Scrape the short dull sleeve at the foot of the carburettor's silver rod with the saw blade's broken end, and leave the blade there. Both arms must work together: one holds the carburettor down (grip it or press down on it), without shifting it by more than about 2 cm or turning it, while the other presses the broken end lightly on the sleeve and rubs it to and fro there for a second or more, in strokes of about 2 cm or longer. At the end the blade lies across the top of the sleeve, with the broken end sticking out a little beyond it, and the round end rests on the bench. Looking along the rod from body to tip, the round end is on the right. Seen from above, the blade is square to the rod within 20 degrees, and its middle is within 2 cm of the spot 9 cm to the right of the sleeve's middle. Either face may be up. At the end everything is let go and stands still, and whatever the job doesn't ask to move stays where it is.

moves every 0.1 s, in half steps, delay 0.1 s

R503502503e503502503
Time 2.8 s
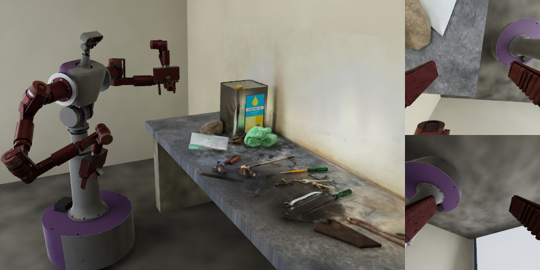C520 R363707646468594509474501403092e314669598 L442639826499600501413500451092e438621894 E500536

R513508509497502497500e511508509
R522514518494502495500e520518519
R532520530492504494500e530526531
R540526542489504491500e538534541
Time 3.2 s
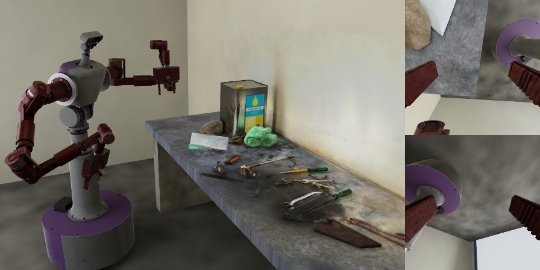C520 R367710650472596506473498404092e318673603 L442639826499600501413500451092e438621893 E500536

R547528552488504487500e543540552
R555526563489506485500e546544563
R559524576489508485500e551546577
R562520588490512482500e552548589
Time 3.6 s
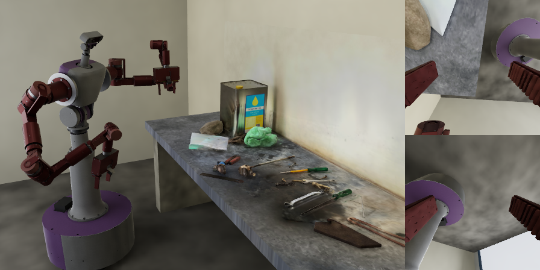C520 R378716663482598498468492406092e328681616 L442639826499600501413500451092e438621893 E500536

R561512598492512480500e547546601
R561504603491514478500e546542611
R557494612492518475500e541538619
R552482616497520476500e536532625
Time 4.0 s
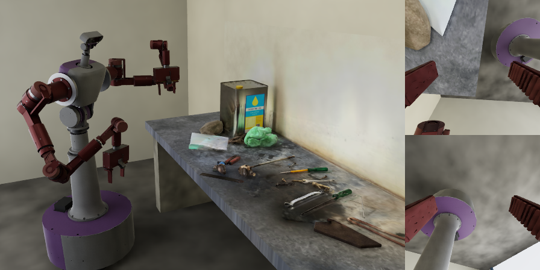C520 R391717685498600492456492411092e337690639 L442639826499600501413500451092e438621893 E500536

R546472616499522475500e529524629
R539464616499522477500e523516631
R531456610502524479500e516508629
R524448606504526480500e509502627
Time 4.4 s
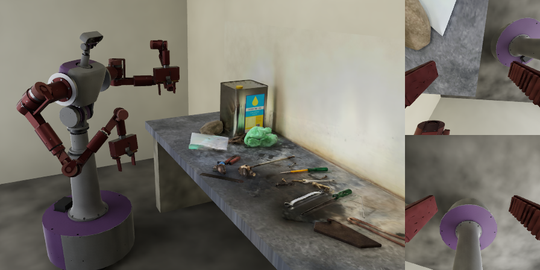C520 R399711705511599490442499418092e342694663 L442639826499600501413500451092e438621893 E500536

R517444597507524481500e505494620
R512442586507524483500e500488609
R506442574506524486500e497484599
R501446565507520488500e493482588
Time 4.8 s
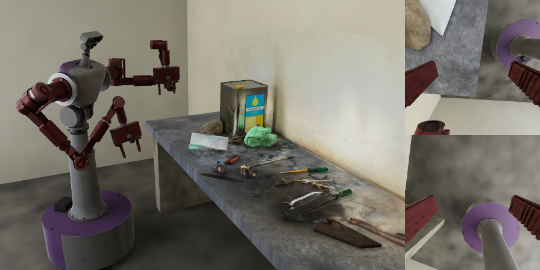C520 R402699724522597491428510431092e343693688 L442639826499600501413500451092e438621893 E500536

R501452552507518489500e493482573
R500462540506516492500e495484558
R498472528505512494500e495488539
R500482515503506497500e498492521
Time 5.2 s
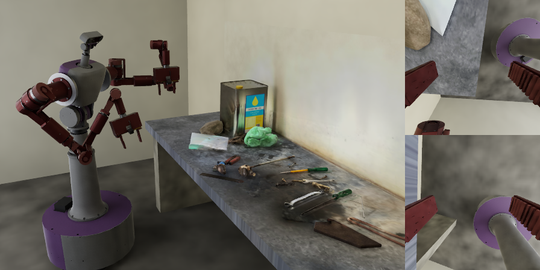C520 R401690734527596492421517442092e341690702 L442639826499600501413500451092e438621893 E500536

R502494506e500498506
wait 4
B504496503
B508493505
B511490507
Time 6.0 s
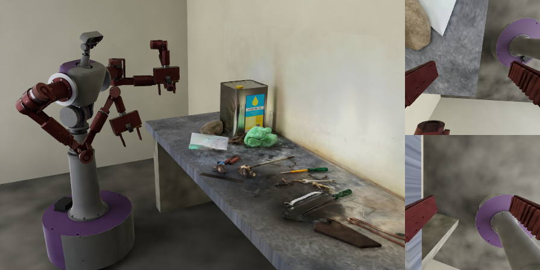C520 R401689735528596492420519443092e341689705 L442639826499600501413500451092e438621893 E500536

B514487508
B515486508
B515486509
B515486509
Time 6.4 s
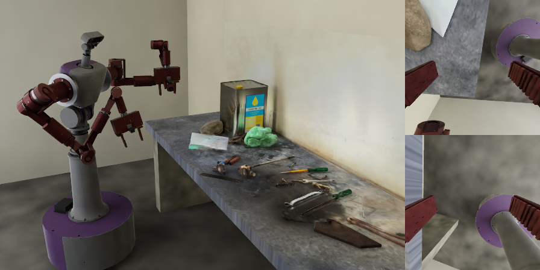C520 R404689733528596493421519442092e344689701 L443639824499600501414500449092e439621891 E500536

B515486509
B514486509
B514486509
B515486509
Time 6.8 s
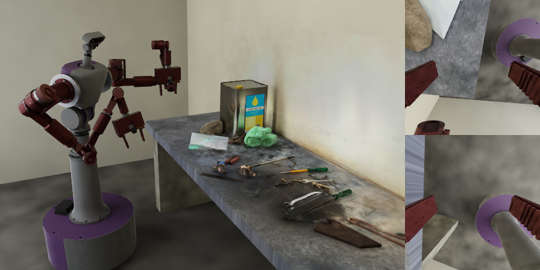C520 R407689730528596493421519441092e348689698 L445639822499600501414500448092e439621889 E500536

B515487508
B515487508
B515486509
B515486509
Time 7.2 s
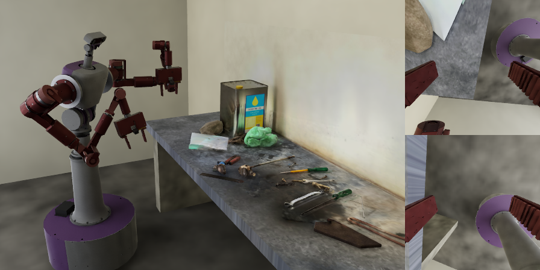C520 R410689727528596494422519440092e352689694 L446639819499600501415500447092e439621887 E500536

B515486509
B515486509
B515486509
B514486509
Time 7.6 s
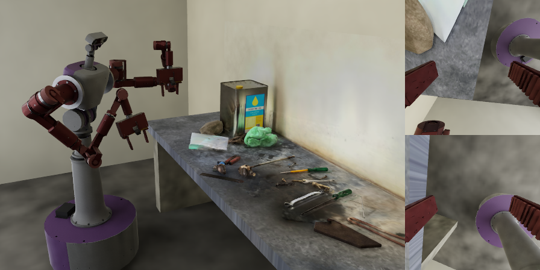C520 R413689724528596494424519438092e356689690 L448639817499600501416500445092e440621884 E500536

B514486509
B514486509
B515486508
B515486509
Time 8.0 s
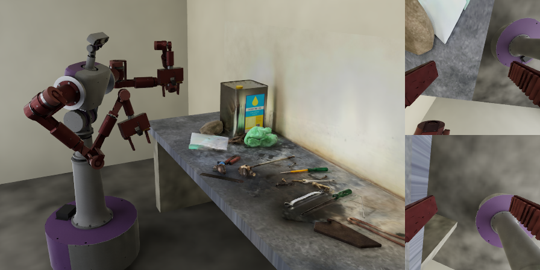C520 R416689722528596494425519437092e359689687 L449639815499600501417500444092e440621883 E500536

B515486509
B515486509
B515487509
B515487508
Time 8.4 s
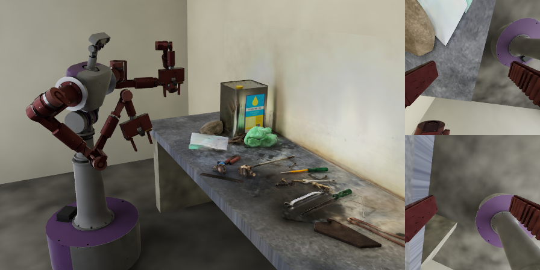C520 R420689719528596495426519436092e363689683 L451639813499600501418500442092e441621880 E500536

B515486509
B515486509
B514486509
B514486509
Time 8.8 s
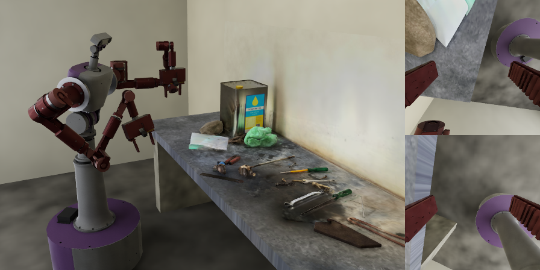C520 R423689717528596495427519435092e367689680 L453639811499600501419500441092e441621878 E500536

B514486508
B515486509
B515486509
B515486509
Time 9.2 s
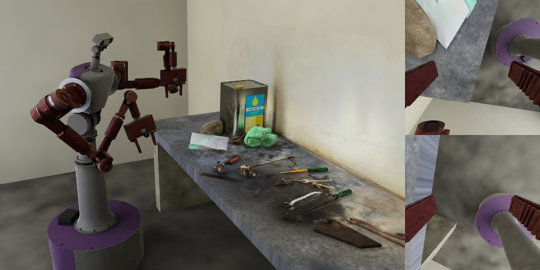C520 R426689714528596496428519433092e371689676 L455639809499600501420500440092e442621876 E500536

B515486509
B515486509
B515486509
B515486508
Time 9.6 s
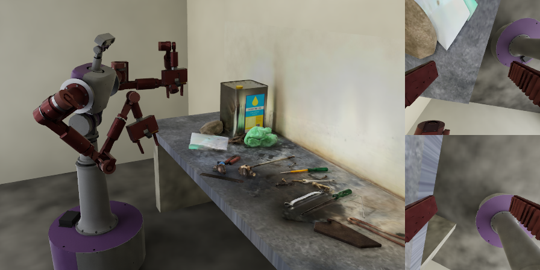C520 R430689712528596496429519432092e375689673 L456639807499600501421500438092e443621874 E500536

B514486508
B514486509
B514486509
B515486509
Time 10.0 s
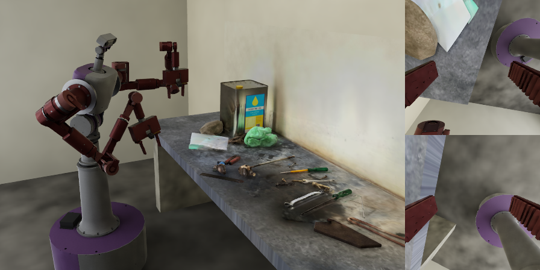C520 R433689710529596497430519431092e379689669 L458639805499600501422500437092e443621872 E500536

B515486509
B515486509
B515486509
B515486509
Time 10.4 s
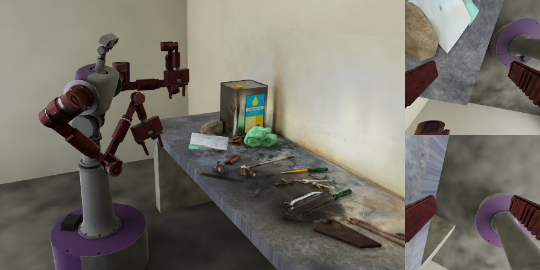C520 R437689707529596497431519430092e383689666 L460639803499600500424500436092e444621869 E500536

B514486509
B514486508
B514486508
B515486509
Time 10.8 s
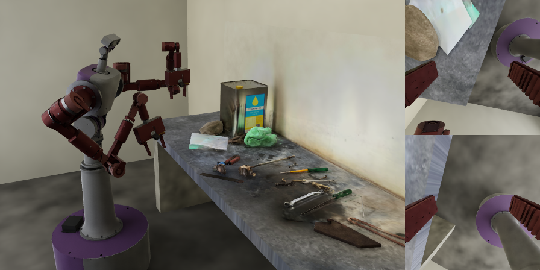C520 R440689705529596498432519429092e387689663 L462639802499600500424500434092e445621867 E500536

B515486509
B515486509
B515486509
B514486509
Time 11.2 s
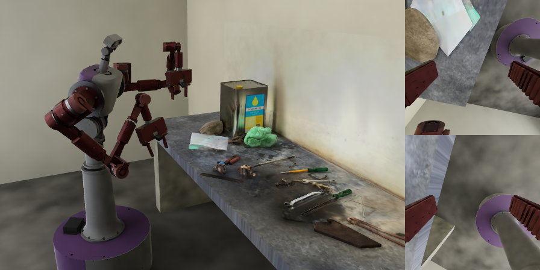C520 R444689703529596498434519427092e392689660 L464639800499600500426500433092e446621865 E500536

B514486509
B514486509
B515486509
B515486509
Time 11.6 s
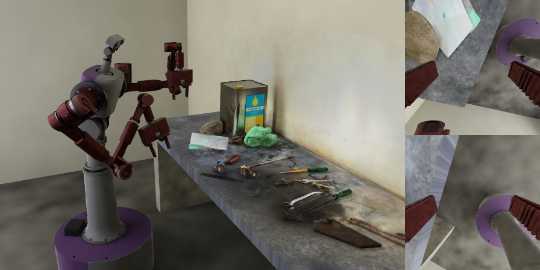C520 R447689701529596499435519426092e396689657 L466639798499600500427500432092e446621863 E500536

B515486509
B515486508
B514486508
B514486509
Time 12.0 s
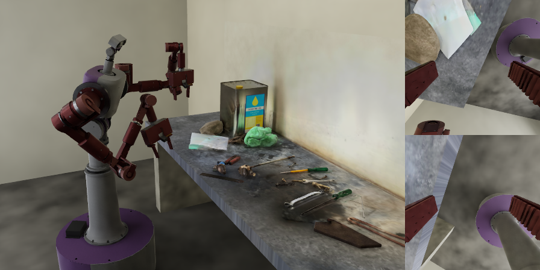C520 R451689699529596499436519425092e400689654 L468639796499600500428500431092e447621861 E500536

B514486509
B515486509
B515486509
B515486509
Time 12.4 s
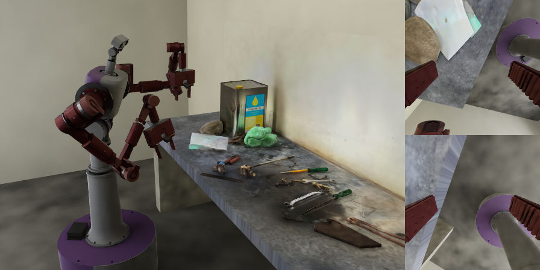C520 R454689697529596500437519424092e404689651 L470639795499600500429500429092e448621859 E500536

B515486509
B514486509
B514486509
B514486508
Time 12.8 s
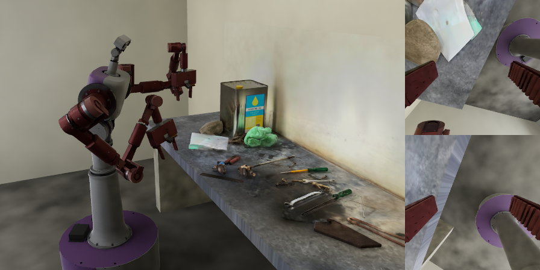C520 R458689695529596500439519423092e410689648 L472639793499600500430500428092e449621856 E500536

B514486508
B515486509
B515486509
B515486509
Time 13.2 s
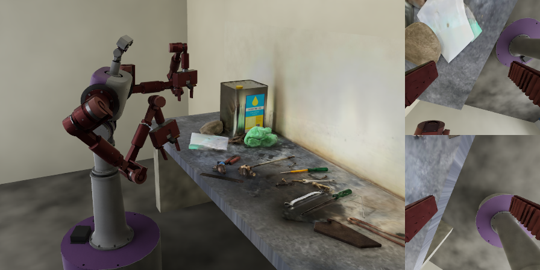C520 R462689693529596501440519422092e413689646 L474639791499600500431500427092e450621855 E500536

B515486509
B514486509
B514486509
B514486509
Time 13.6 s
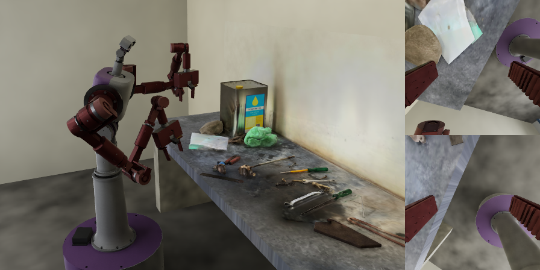C520 R465689691529596501441519421092e418689643 L476639790499600500433500426092e451621853 E500536

B514486509
B515486509
B515486509
B515486508
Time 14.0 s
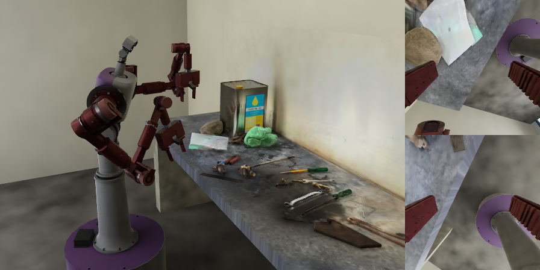C520 R469689689529596502443519420092e423689641 L478639788499600500434500425092e452621851 E500536

B514486508
B514486509
B514486509
B514486509
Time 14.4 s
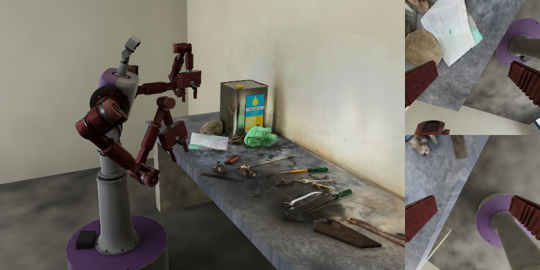C520 R473689688529596502444519419092e427689638 L480639786499600500435500424092e453621849 E500536

B515486509
B515486509
B515486509
B514486509
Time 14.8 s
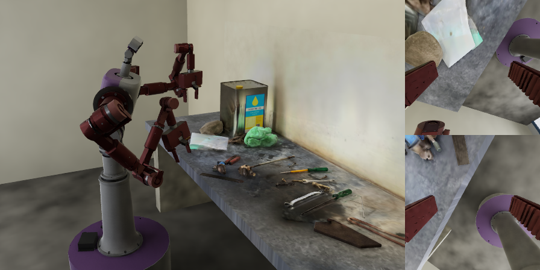C520 R477689686529596503446519418092e432689636 L482639785499600500437500423092e454621847 E500536

B514486509
B514486508
B514486508
B514485509
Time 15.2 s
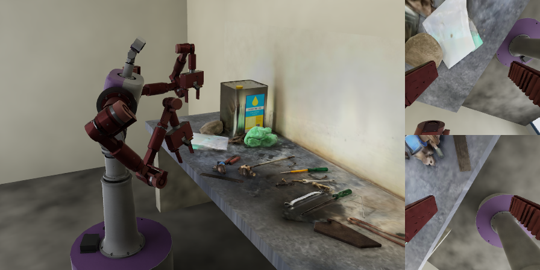C520 R481689684529596503447519417092e437689633 L485639783499600500438500421092e455621844 E500536

B514485509
B514485509
B515486509
B515486508
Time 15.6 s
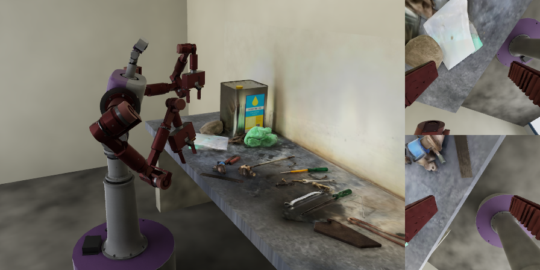C520 R485689683528596504449519416092e442689631 L487639782499600500439500420092e457621842 E500536

B515486508
B514486509
B514486509
B514486509
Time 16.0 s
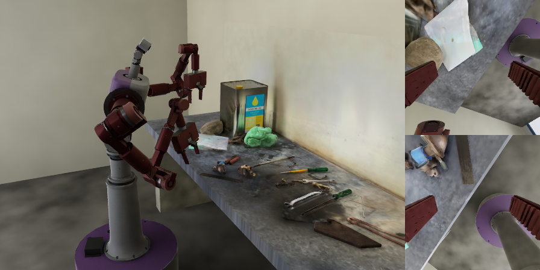C520 R489689681528596504450519415092e447689629 L489639780499600500441500419092e458621840 E500536

B514486509
B514486509
B515486509
B515486509
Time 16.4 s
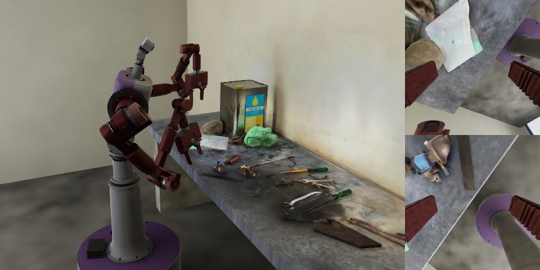C520 R492689680528596505451519415092e451689627 L491639779499600500442500419092e459621839 E500536

B515486509
B514485509
B514485509
B514486508
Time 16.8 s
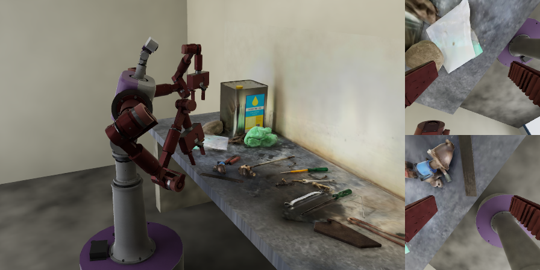C520 R497689679528596505453519414092e456689625 L493639778499600500444500417092e460621837 E500536

B514486508
B514486509
B514486509
B514486509
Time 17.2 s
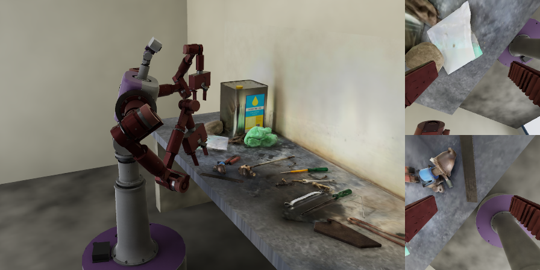C520 R500689677528596506454519413092e461689623 L496639776499600500445500417092e462621835 E500536

B514486509
B514486509
B514486509
B515485509
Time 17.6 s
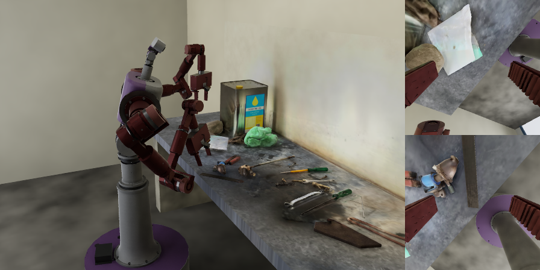C520 R505689676528596506456519412092e466689621 L498639775499600500446500416092e463621833 E500536

B515485509
B515485509
B514486509
B514486509
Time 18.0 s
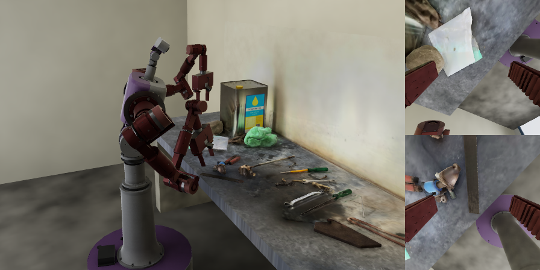C520 R508689675528596507457519412092e471689619 L500639774499600500448500415092e464621831 E500536

B514486508
B514486508
B514486509
B514486509
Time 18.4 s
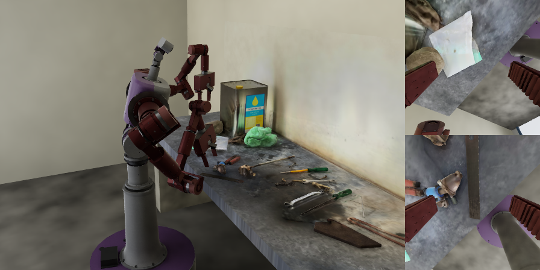C520 R513689674528596507459519411092e476689617 L503639772499600500449500414092e466621829 E500536

B514486509
B514486509
B514486509
B514485509
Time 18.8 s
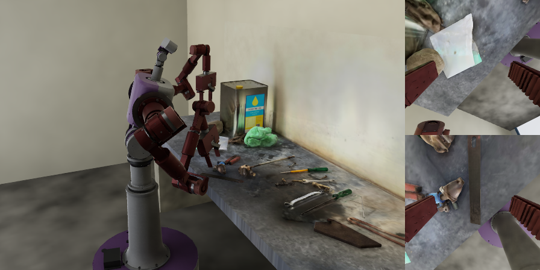C520 R516689673528596507460519410092e481689616 L505639772499600500451500413092e467621828 E500536

B514485509
B514485508
B514486508
B514486509
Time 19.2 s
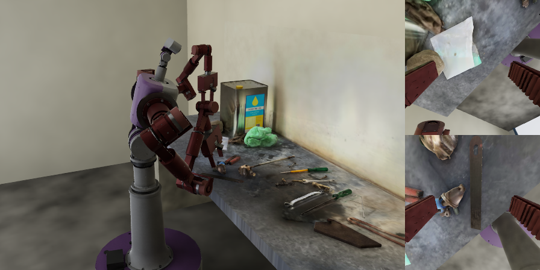C520 R520689672528596508462519410092e486689614 L507639770499600500452500412092e468621826 E500536

B514486509
B514486509
B514486509
B515486509
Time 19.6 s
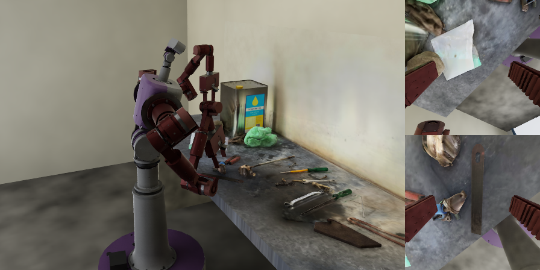C520 R525689671527596508463519409092e491689613 L510639769499600500454500411092e470621824 E500536

B515486509
B514486509
B511489506
B507492504
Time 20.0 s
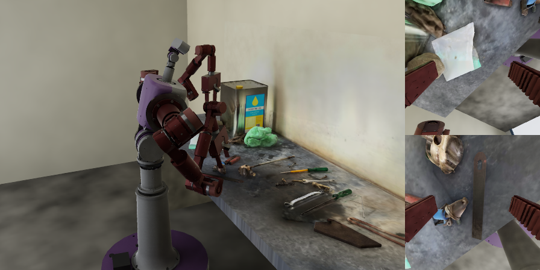C520 R529689671527596509465519408092e495689612 L512639768499600500455500411092e471621823 E500536

B503495502
hold
hold
hold
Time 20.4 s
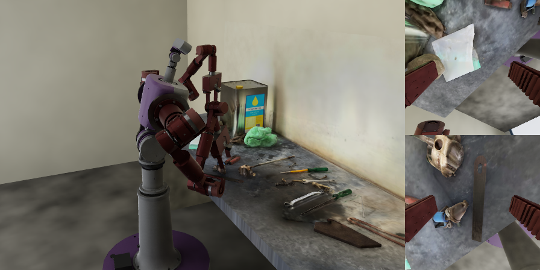C520 R530689670527596509465519408092e497689611 L513639768499600500455500410092e472621822 E500539

hold
E507640
E507640
E503595
E501527
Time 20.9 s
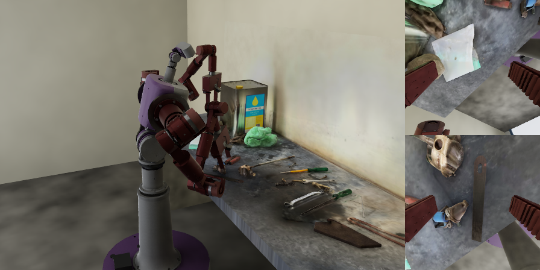C520 R530689670527596509465519408092e497689611 L513639768499600500455500410092e472621822 E501559

hold
hold
L511504491497496501500e506502496
L546512469491484501500e526504485
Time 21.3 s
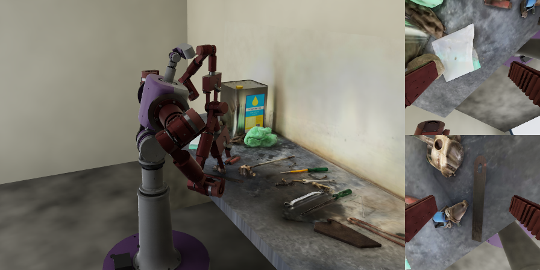C520 R530689670527596509465519408092e497689611 L514639767499600499457499410092e474622820 E501564

L590526439484468503500e549508468
L626544414479454506500e569512452
L655562399479444506500e581518437
L671582389483438507500e589520420
